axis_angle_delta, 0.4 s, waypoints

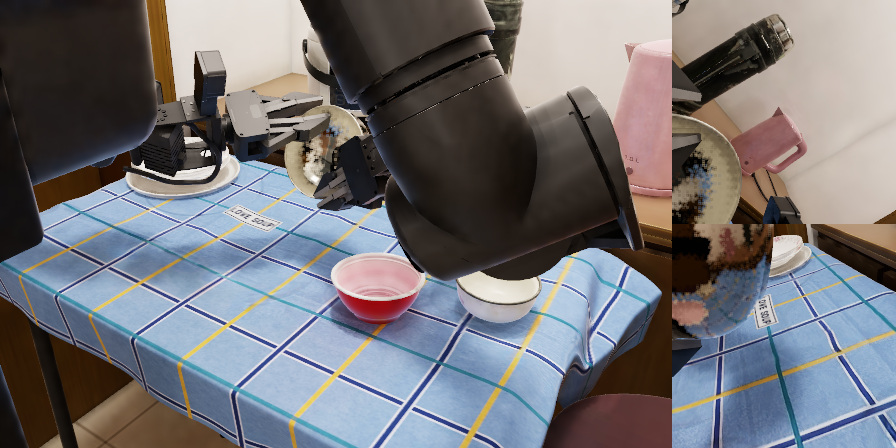R 299 -77 119, 11 75 -65, -32 -59 -74, 7. L 359 -14 205, 80 -59 5, -49 -71 -50, 25. Camera -320 -497 496, 73 48 -49, 55 -83 0

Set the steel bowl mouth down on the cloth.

right position: 0.8 0.1 -0.3; rotation: -0.60 -0.79 -0.16 2.9; gripper: 0.0
left position: -2.2 1.0 1.0; rotation: -0.06 1.00 -0.02 1.0; gripper: 2.6
